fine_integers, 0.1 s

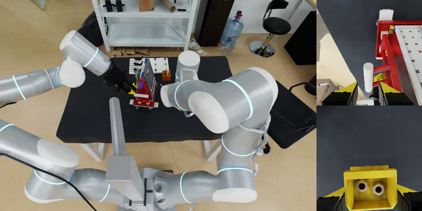R 476 -192 73, 0 -1 -100, 68 -74 1, 56. L 452 81 240, -7 -63 -77, 99 -12 1, 28. Camera -115 -42 965, 55 -1 -84, 1 -100 2
47598,-19246,7271,29173,11395,-96,5579,45222,8075,24026,19408,17177,-6951,2818

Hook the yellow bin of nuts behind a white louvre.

49650,-20855,6779,28371,13446,-30,1411,45232,8063,24017,19411,17167,-6937,2842
